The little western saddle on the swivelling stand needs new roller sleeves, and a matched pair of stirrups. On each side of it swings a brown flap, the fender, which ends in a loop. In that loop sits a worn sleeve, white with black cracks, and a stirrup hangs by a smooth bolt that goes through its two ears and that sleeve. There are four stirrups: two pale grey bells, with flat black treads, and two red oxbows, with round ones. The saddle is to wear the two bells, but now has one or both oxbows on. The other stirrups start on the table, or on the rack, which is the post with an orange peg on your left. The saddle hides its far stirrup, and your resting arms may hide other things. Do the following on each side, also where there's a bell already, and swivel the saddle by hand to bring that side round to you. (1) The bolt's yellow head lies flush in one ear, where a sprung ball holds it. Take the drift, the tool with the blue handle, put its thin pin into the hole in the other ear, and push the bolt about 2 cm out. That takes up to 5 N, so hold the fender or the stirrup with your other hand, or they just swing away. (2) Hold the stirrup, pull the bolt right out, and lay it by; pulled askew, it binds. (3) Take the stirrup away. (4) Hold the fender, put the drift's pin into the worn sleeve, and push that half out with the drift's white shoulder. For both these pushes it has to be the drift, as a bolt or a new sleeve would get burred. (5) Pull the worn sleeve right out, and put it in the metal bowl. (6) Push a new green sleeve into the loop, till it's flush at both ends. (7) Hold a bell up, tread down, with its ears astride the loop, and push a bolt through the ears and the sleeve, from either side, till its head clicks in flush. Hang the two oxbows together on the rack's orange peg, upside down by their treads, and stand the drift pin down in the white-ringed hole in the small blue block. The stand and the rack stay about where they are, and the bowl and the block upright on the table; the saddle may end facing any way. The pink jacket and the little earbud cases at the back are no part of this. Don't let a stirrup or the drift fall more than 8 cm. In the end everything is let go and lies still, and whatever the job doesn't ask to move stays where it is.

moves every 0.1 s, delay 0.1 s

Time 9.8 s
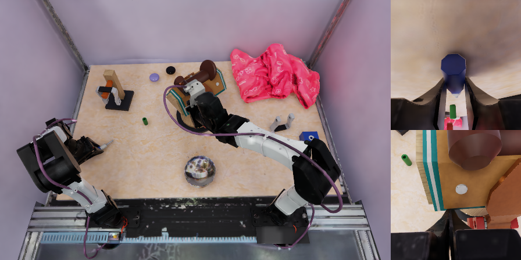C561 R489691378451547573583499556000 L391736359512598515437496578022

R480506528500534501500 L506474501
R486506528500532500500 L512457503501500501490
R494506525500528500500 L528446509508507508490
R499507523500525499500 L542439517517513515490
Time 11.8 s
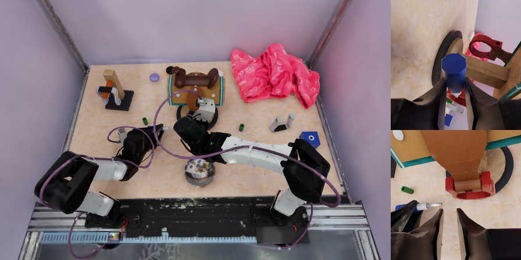C561 R492697369486543589592539496020 L459716376516539591501408539022

R527511495496512554500 L508458516514498492490
R527510496496510554500 L508463513512498493490
R526508500497509555500 L509466512511499493490
R525507502498507555500 L509467511510500494490
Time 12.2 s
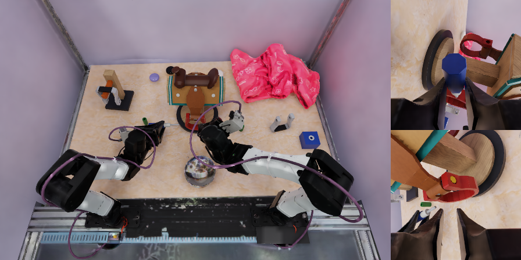C561 R505703368484538591562575479020 L460713377515533593499406534022

R525507506499505555500 L509471509509500494490
R525506509500504555500 L506480505506500495490
R512499505501500542500 L503490501503500497490
R498496498502496528500 L501496500
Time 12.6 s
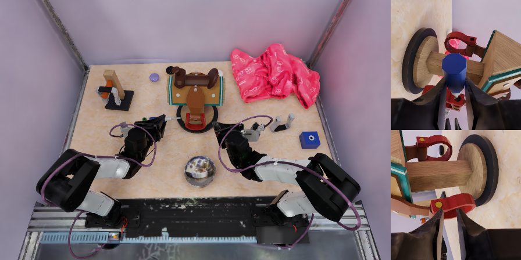C561 R517708373482531593518594472020 L462706380516525596495404526022

R488492492502492516500
R489496490501492509500
R492505489499492504500
R494509489498493502500
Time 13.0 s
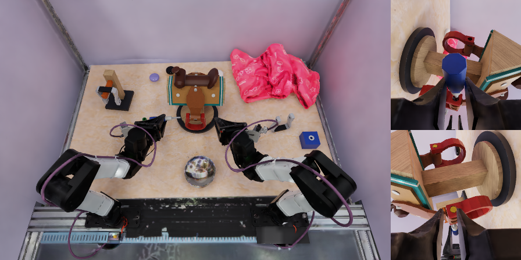C561 R517704375478524595500597475020 L462706380516524596494404526022

R495509490498494500500
R496507492499495500500
R497503496500497500500
R499501498
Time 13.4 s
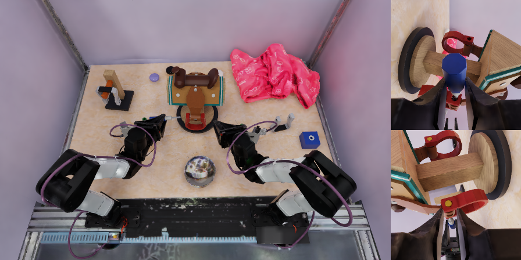C561 R516706372473525593500597474020 L462705380516524596493403525022

L500502499
L500503499
R501502500 L500503499
R501502500 L500503499
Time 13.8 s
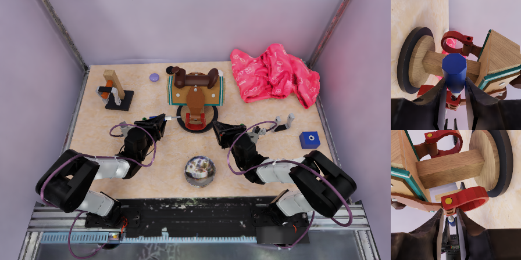C561 R516706372472524593499597474020 L462705380516524596493403525022

R501503500 L500503499
R501502500 L500503499
R501502500 L500503499
L500503499
L500503499
L499503500
L499502500
L499502500
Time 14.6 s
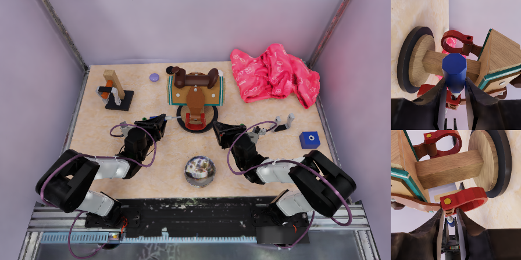C561 R516706372472525593500597474020 L462705380516524596493403525022

L499502500
hold
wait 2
R494502508 L501499501500502502490
R489504516499502500500 L504498502500503504490
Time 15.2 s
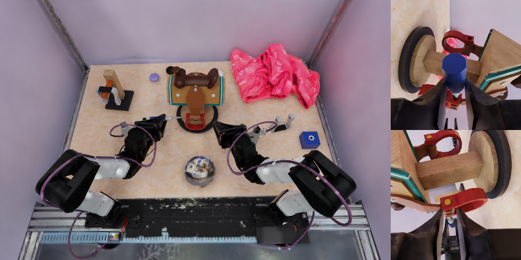C561 R516706372473525593500597474020 L462705380516524596494404526022

R484503524 L506496503500505506490
R480493530502503503500 L510492503501507506490
R480482525505503505500 L508491503501506505490
R482481518505503506500 L506493501501505504490
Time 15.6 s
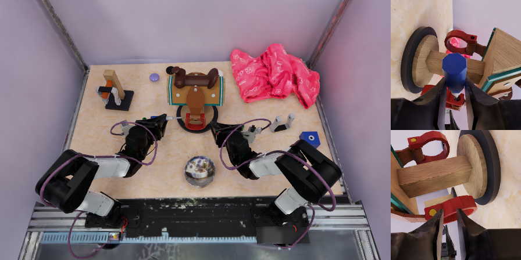C561 R513713376475530592504595470020 L463705381517526595498404527022

R487482511504502505500 L504496500501504503490
R491482510504502505500 L503497500501503502490
R495483510504502505500 L503495501501503501490
R495484509503501505500 L503495501501503501490
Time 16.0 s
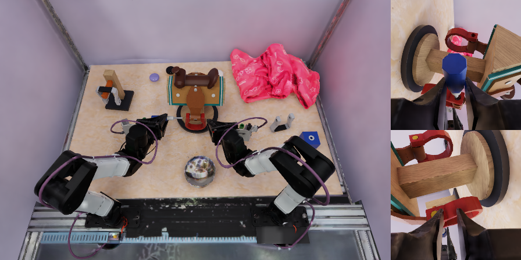C561 R510712378476529593504596471020 L464705381518527595500404527022

R495484508503501505500 L502495501
R495484508503501505500 L501495501
R495486507503501505500 L500497501
R497491505502501504500 L500498501
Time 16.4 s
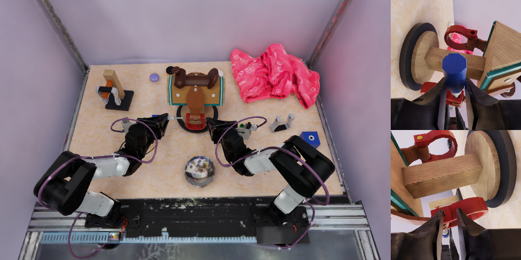C561 R509710379476527593502596473020 L465704381520527594502404527022

R499496502
hold
hold
hold
